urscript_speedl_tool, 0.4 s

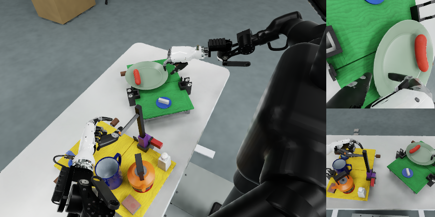R 20 644 757, -55 83 -14, -84 -55 6, 25, tips -17 119 199, -18 163 215, -29 117 165, -49 121 160, -70 124 156. L -149 539 388, 65 20 73, -74 -3 67, 38, tips 20 101 206, 21 169 209, 30 114 157, 51 119 153, 72 124 149. Camera 697, 0 77 64, 100 0 0

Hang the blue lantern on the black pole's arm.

speedl(in_tool([-0.001, -0.002, -0.001, -0.01, 0.00, 0.00]), a=5) # right
rq_move(196) # right
set_thumb([0.000, 0.000, 0.000]) # right
set_index([0.000, 0.000, 0.000]) # right
set_middle([0.000, 0.000, 0.000]) # right
set_ring([0.000, 0.000, 0.000]) # right
set_little([0.000, 0.000, 0.000]) # right
speedl(in_tool([-0.020, 0.089, -0.179, -0.24, 0.66, -0.24]), a=5) # left
rq_move(93) # left
set_thumb([-0.002, -0.021, -0.001]) # left
set_index([-0.003, 0.021, -0.003]) # left
set_middle([0.000, 0.000, 0.000]) # left
set_ring([0.000, 0.000, 0.000]) # left
set_little([0.000, 0.000, 0.000]) # left
